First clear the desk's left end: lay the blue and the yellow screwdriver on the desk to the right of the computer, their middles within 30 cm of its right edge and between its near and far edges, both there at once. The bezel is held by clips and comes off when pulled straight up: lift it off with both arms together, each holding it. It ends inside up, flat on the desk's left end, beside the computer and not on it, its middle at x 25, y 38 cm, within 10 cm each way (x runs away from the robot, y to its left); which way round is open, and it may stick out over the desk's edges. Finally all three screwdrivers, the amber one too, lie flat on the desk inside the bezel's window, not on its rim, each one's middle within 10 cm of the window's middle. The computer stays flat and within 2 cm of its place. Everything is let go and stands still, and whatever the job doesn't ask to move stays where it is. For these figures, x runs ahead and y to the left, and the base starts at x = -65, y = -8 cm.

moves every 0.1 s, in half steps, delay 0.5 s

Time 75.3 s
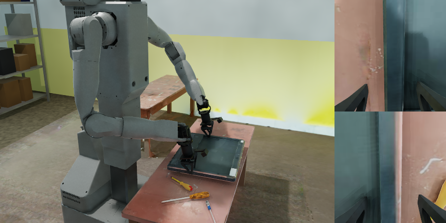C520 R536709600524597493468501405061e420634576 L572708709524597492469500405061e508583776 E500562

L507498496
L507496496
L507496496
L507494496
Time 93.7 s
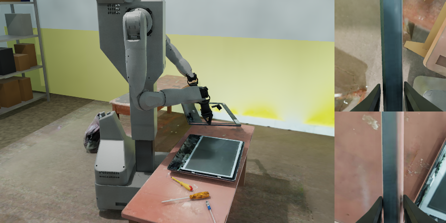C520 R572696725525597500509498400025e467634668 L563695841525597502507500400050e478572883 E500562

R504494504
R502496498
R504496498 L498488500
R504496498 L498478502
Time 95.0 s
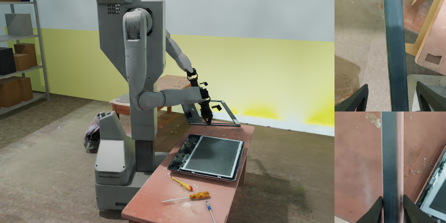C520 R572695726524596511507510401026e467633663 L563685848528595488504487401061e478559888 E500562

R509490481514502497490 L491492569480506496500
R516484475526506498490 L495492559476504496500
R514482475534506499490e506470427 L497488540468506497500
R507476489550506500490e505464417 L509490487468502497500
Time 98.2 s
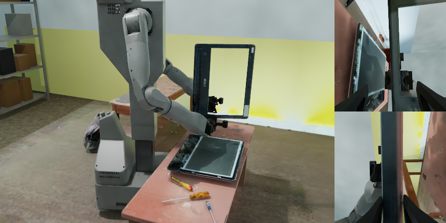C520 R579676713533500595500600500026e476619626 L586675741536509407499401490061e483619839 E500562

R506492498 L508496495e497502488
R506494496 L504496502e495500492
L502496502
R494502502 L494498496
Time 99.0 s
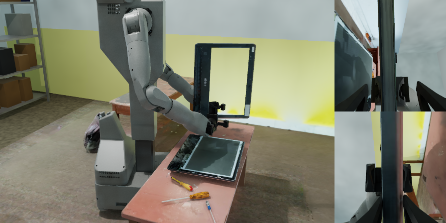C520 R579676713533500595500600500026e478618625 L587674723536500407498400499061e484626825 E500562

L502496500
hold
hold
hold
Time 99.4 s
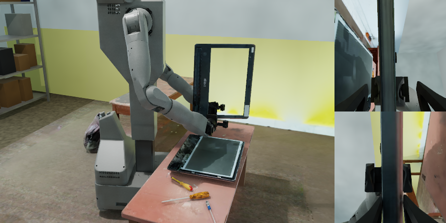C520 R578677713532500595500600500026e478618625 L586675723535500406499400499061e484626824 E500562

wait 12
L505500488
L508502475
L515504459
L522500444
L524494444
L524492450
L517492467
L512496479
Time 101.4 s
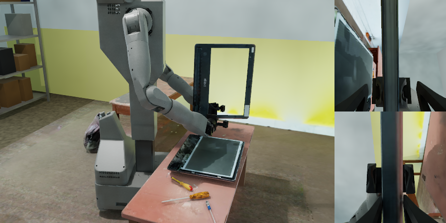C520 R578677713532500595499600500025e478618625 L586677720535500406500400500061e485627821 E500562

L505498492
L504500498
hold
L502496500
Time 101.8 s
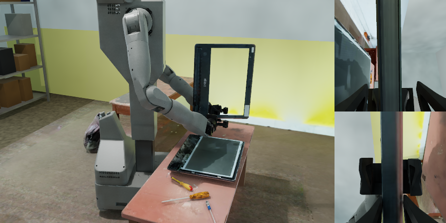C520 R578677713532500595499600500026e478618625 L590676710535499406500400501061e489629814 E500562

L502496500
L502496500
hold
L502496500
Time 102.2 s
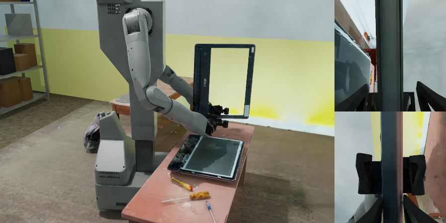C520 R578677713532500595499600500026e478618625 L590677709535499406500400501061e490629813 E500562

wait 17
L500498500500498500460
L500498500500498500460
L498496500500500500460
L500496500500500500473
L500496500500500500475
L500498500500500500475
L500498500500500500475
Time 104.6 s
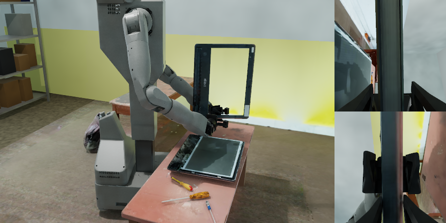C520 R578677713532500595500600500025e478618625 L591677709536500407499400500028e490629813 E500562

hold
L500496500
hold
hold
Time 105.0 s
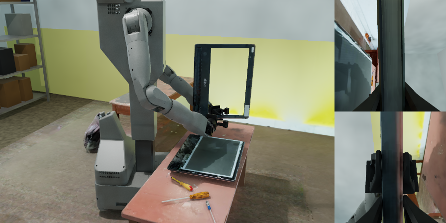C520 R578677713532500595500600500025e478618625 L591677709536500407499400500026e490629813 E500562

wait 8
R500498500500500500532
R500496500500500500532
R500498500500500500528 L500496500
R498502500498500500508 L500488498
R498504500 L502488498
L502490498
L502492500
L502494500
L502496500
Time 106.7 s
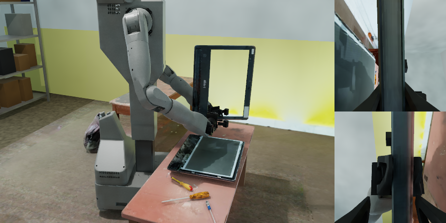C520 R579676714533499594500600501055e478618625 L590679709535502406500400498026e490629813 E500562

R495498490 L500496500
R492498481 L500496500
R487498457 L503498512504500500490
R481498437498500500500 L506498524506500500490
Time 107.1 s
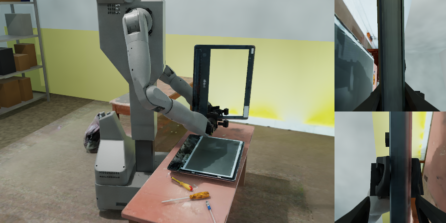C520 R579676714533499594500600501055e478618624 L590678709535502406500400498026e489629813 E500562

R475500412490500499500 L510498549514502499490
R464508400484498499500 L514504577520502498490
R463510388478498498500 L520506607528504496490
R465510384472498496500 L524508625534506495490
R467508382465498495500 L526508636538506495490
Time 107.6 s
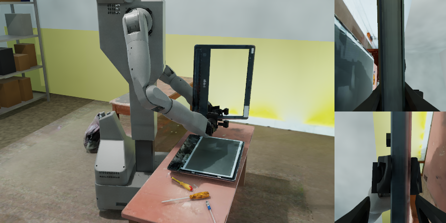C520 R578675707533498594501600501055e476615620 L590678709535502406499400497026e489628815 E500562

R467510380461498495500 L533502640538504493490e506456580
R467512380461496493500 L535496640538506493490e508454576
R465512380461496493500 L530498636538506493490
R467512380461498495500 L524504635538506495490
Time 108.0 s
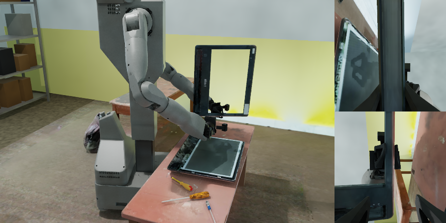C520 R572677688532511594503599487055e471607609 L593680726532518407498402480026e490624826 E500562

R465510380461498495500 L526502636538506495490
R465510380461498495500 L530502632536506493490
R465508382461496495500e469440464 L532504630538506493490
R465510382461496493500e469444468 L532514624540504493490
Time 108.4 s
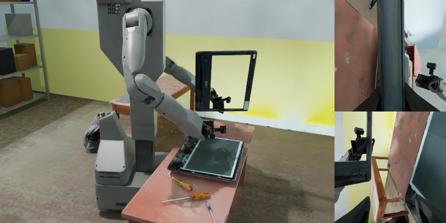C520 R566680666531534589509592462055e466595596 L599681754531541414493411455026e492616841 E500562

R461514385463498495500 L527520616539504491490
R455518385462498497500 L524528606539506489490
R461512383461496495500 L524534598539506489490e524466522
R465508384463496495500 L525538596539506489490
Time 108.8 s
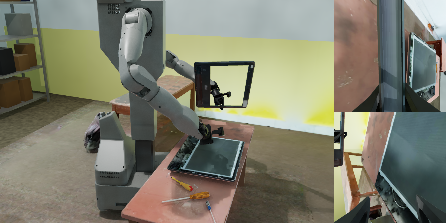C520 R560682643532555577514578439055e461583587 L604684779529561426487426434026e494607852 E500562

R465508382461498495500 L529536596539506489490
R461512383461498495500 L532534598539504487490
R459512383461496495500 L531534596539504487490
R461510385463498495500 L524540582535504489490
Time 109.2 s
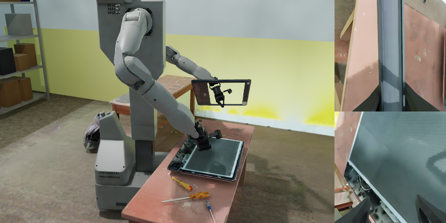C520 R555685620534571561519559421055e457573582 L607691800530577445480448417026e497601858 E500562

R463510382463498495500 L519544571533504491490
R463514384464498497500 L518550551525502492490
R465516388466498497500 L514554529519502492490
R473528408474498498500 L511552509514500495490
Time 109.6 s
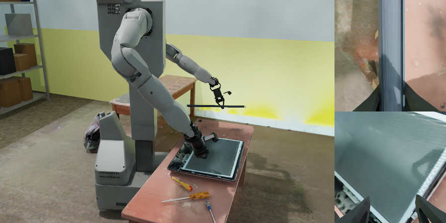C520 R549688598537583542523535409055e454563578 L611700817534588466472475407026e501599858 E500562

R476540422480498498500 L506550502510500497490
R485556441488500499500 L508538497
R489570463e496578530 L508528497
R494568478e501582534 L508514499
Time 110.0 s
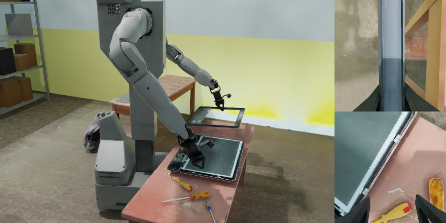C520 R543691575541589520525510404055e453560577 L613711830539591484469496405026e504601855 E500562

R497562482 L508506501
R483552493 L508502503
R499528488 L506500504
R506508498 L506498504e495504492
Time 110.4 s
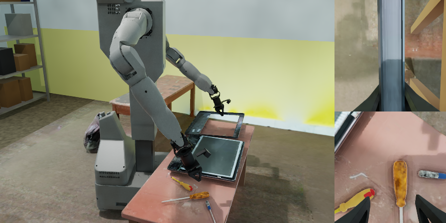C520 R539700561540591511527500404055e453566579 L613721830539591487469500405026e506605849 E500562

R506498498 L506496504
R500496496
R498496498 L494504502
L496502504
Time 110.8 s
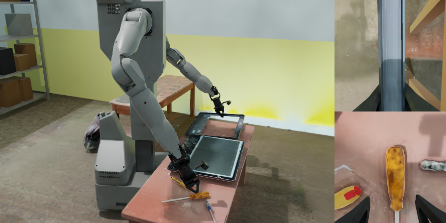C520 R537711559540591512526501403055e453577584 L613722830539591487469499405026e507606847 E500562

L498500504
hold
hold
hold
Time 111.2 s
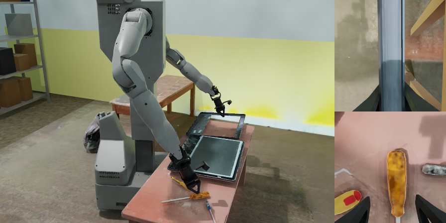C520 R538711559540591512526501403055e454579585 L615721830540591487469500405026e507607846 E500562

R504504498 L500498500502500498533
R506508494 L500498502502500498533
R510516493 L498498500502500500530
R512524501 L496498502502500502510
R511528507 L498490502
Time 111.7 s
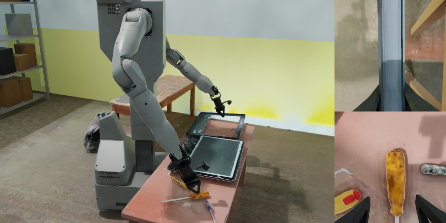C520 R538711558540591512526501403055e454579585 L615721830540591487469500405026e507607846 E500562

R507528510 L498480502
R505522508 L496458502
R504518506 L497440512
R502512504 L490428527
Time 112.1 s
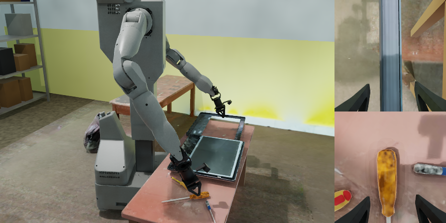C520 R539713555540591511526500403055e455581587 L616721829541590487469500405057e506606847 E500562

R502508504 L481426534
R500502504 L463430543
L452436552
L448442554
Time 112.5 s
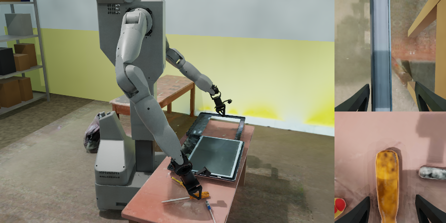C520 R539718556540591511526500403055e458586589 L615715827541590486468499405057e504604851 E500562

L452446552
L465458539
L474470526
L487484517e485488511
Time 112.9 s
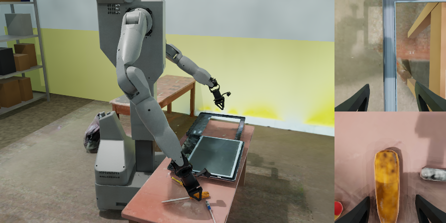C520 R540719556540591511525500403055e458588590 L611701832541590486469499405057e498597862 E500562

L492494507e490498501
L496500500
L496500496
hold
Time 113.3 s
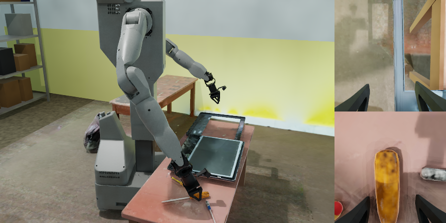C520 R540719556540591511526500403055e458588590 L604693840541590487469501405057e492589870 E500562

hold
hold
hold
hold
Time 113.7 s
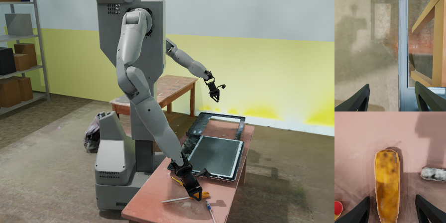C520 R540719556540591511526500403055e458588590 L604692841542590488470501405057e490588871 E500562

R500498500500498498460
R500498500500498498460
R500498500500500500460
R500498498498500500474
R500498500500500500474
R498498498500500500475
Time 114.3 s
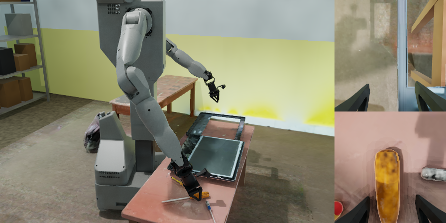C520 R540719556541591511526500404042e458588590 L604692840541590488470501405057e490588871 E500562

hold
hold
hold
hold
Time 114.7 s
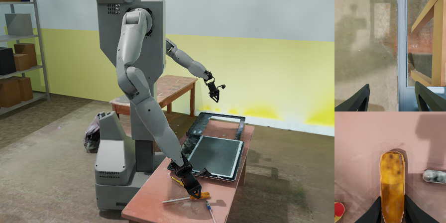C520 R540719557541590512527501404027e458587590 L603692840541590488470501405057e490588871 E500562

R500486502
R502474506
R507448513
R507422510
R512408519
R514406531498498500490
R524428570500492500490
R529448594500488500490
R538472623502486500490
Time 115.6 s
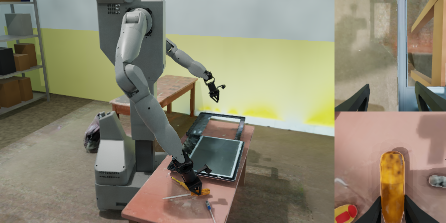C520 R541713561541590513527501404027e456581587 L603692840541590488470501405057e490588871 E500562

R543486641504484500490
R549490645504484498490
R549490647504484498490
R549490647504484498490e506550526
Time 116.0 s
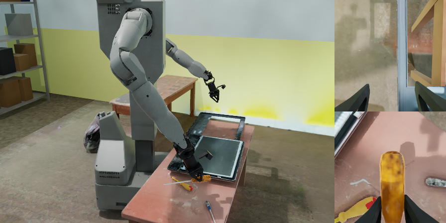C520 R543700570540591511530498405027e453569581 L603692840541590488470501405057e490588871 E500562

R549490645502484498490e508558529
R550492649504484496490
R536500654504484500490
R548492651504484498490
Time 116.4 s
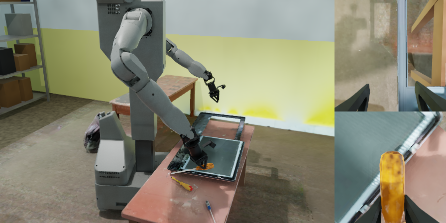C520 R551699597538591516540500408027e454573582 L603692840541590488470501405057e490588871 E500562

R558484648504484498490
R559482644504484496490
R559482646502484496490
R556484648502486498490e545566563
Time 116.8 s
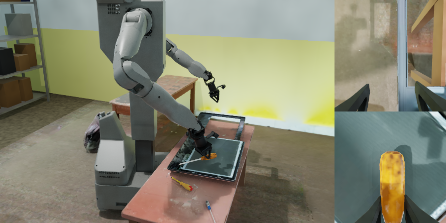C520 R557700624535591520550500414027e457584588 L603692840541590488470501405057e490588871 E500562

R554486650504486498490e549564566
R552486652506484498490
R552486648504484498490
R555482646504484498490
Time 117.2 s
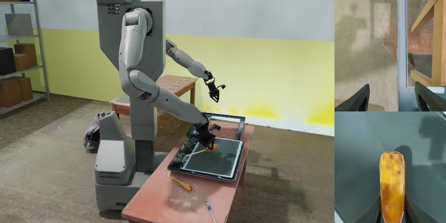C520 R566700651533591524560500420027e464596597 L603692840541590488470501405057e490588871 E500562

R555482644504484498490
R555482646504484498490
R555482646502484498490
R552484648502484498490
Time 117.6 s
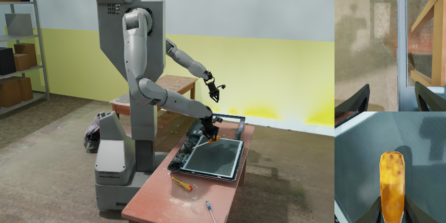C520 R574700679530591528568500427027e474607610 L603692840541590488470501405057e490588871 E500562

R554482650504484498490
R554482648504486498490
R554480648504486498490
R550480649502484498490
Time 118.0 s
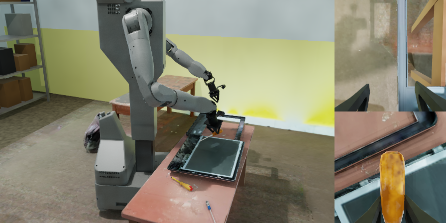C520 R582700705527591531576500435027e488615625 L603692840541590488470501405057e490588871 E500562

R550482651502482500490
R549486645504484498490
R551490638504486498490
R544506623502490498490e557476618
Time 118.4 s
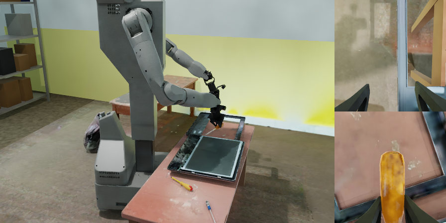C520 R591700732524591534582500443027e502618643 L603692840541590488470501405057e490588871 E500562

R537520610502492500490e547474619
R529532588
R520540571
R512540547
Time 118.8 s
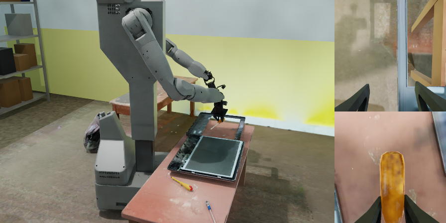C520 R598701757520591537587500452027e514617664 L603692840541590488470501405057e490588871 E500562

R505536534
R505526518
R507516510
R506510502
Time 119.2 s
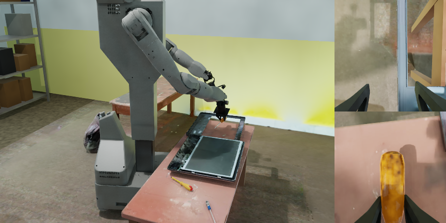C520 R604709773519591537589500454027e521614684 L603692840541590488470501405057e490588871 E500562

R504504504
R502500504
R501496508
R501492510
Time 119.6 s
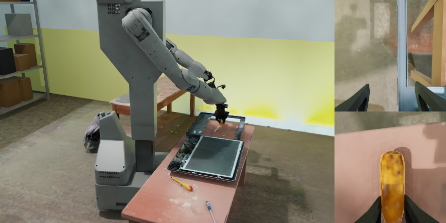C520 R604716778519591538589500455027e521612696 L603692840541590488470501405057e490588871 E500562

R503492508
R502492506
R502490506
R502492502
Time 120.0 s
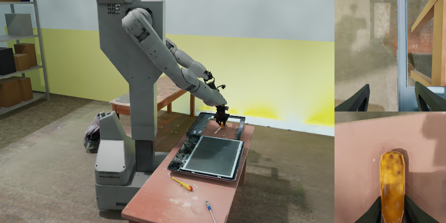C520 R604718776519591537589500454027e522612698 L603692840541590488470501405057e490588871 E500562

R502494500
R502496500
hold
hold
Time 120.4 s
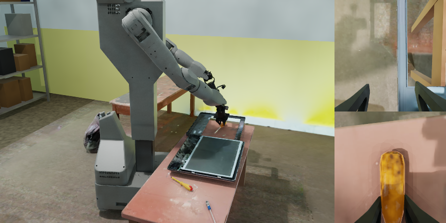C520 R604718777519591537589500455027e522612699 L603692840541590488470501405057e490588871 E500562

hold
hold
R500498500500500500517
R498498500500500500517
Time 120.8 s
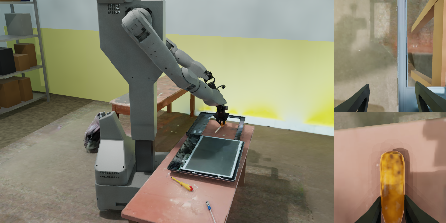C520 R604717777519591538589500455027e522611699 L603692840541590488470501405057e490588871 E500562

R498496500500500500516
hold
hold
hold
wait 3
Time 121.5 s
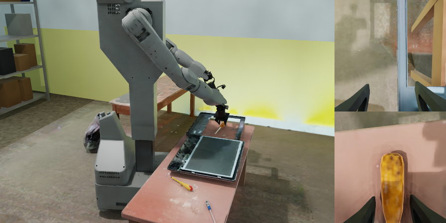C520 R604717778519590538589500455042e522611699 L603692840541590488470501405057e490588871 E500562

R500486498
R498476494
R497452484
R496436472
R490428451500506498500
R483432433500512498500
R465454406500520502500
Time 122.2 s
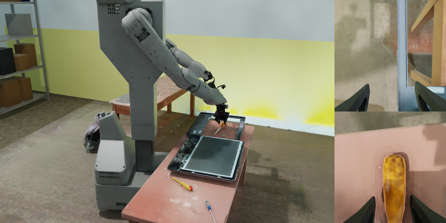C520 R604714779519590538590500456042e522612694 L603692840541590488470501405057e490588871 E500562

R451478385500526502500
R440500368500532502500
R431516359498536504500
R427518357498538504500
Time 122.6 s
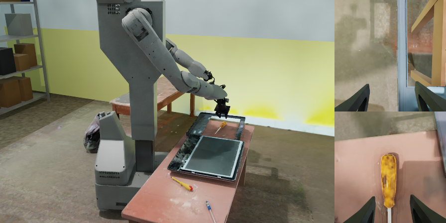C520 R604699772522590538588498452042e519615679 L603692840541590488470501405057e490588871 E500562

R427512355500540504500e379522411
R424508351500542504500e377512411
R422508352500540504500e375506419
R426510345498540502500e376498427
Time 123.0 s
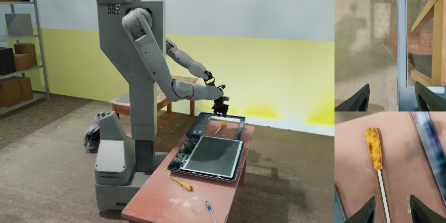C520 R597695750530590533576498435042e505622659 L603692840541590488470501405057e490588871 E500562

R426510347500540502500e378492433
R424508351500540502500e381486437
R424506349500542502500e385478439
R424506347500542502500e391472440
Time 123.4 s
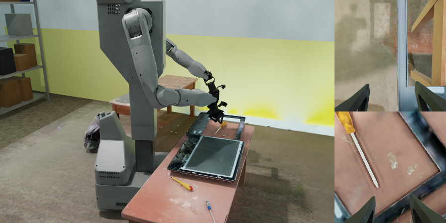C520 R587695725537590525556500417042e484626645 L603692840541590488470501405057e490588871 E500562

R424506349500542502500e397466442
R426508351500540502500
R429508359500538502500
R429506365498538504500
